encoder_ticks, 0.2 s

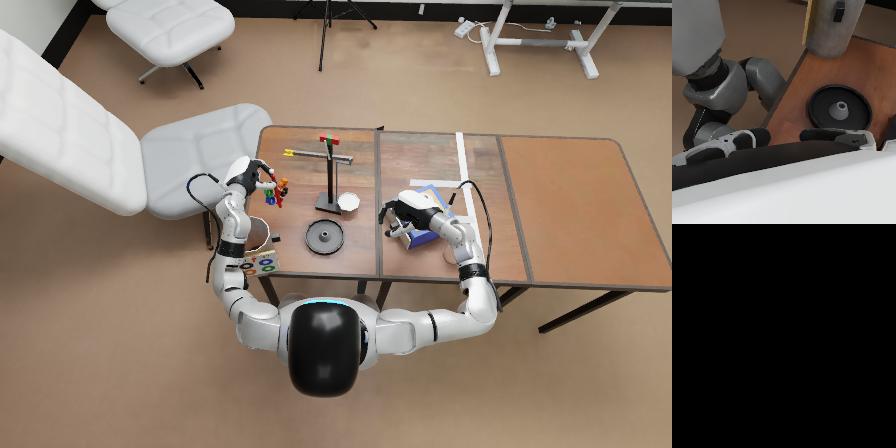R joints -22 -79 35 9 28 -21 36, 318 -140 177, -30 72 -62, 92 40 2, 25, tips -19 116 169, -21 153 173, -20 111 95, -39 113 88, -57 125 83. L joints -30 39 -8 6 21 43 -39, 459 180 188, 27 -72 -64, 94 34 1, 11, tips 5 123 166, 5 146 168, 13 112 98, 34 115 95, 53 125 92. Camera -173 -20 1067, 49 1 -87, 4 -100 0
1796,1150,2452,2152,2361,1807,2458,25,-19,116,169,-21,153,173,-20,111,95,-39,113,88,-57,125,83,1705,2487,1956,2112,2290,2539,1603,11,5,123,166,5,146,168,13,112,98,34,115,95,53,125,92

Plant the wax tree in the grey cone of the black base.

1796,1150,2452,2152,2362,1807,2458,32,-19,117,168,-21,152,173,-20,111,95,-39,113,88,-57,125,83,1733,2501,1970,2047,2250,2493,1552,1,5,123,166,5,146,168,13,112,98,34,115,95,53,125,92
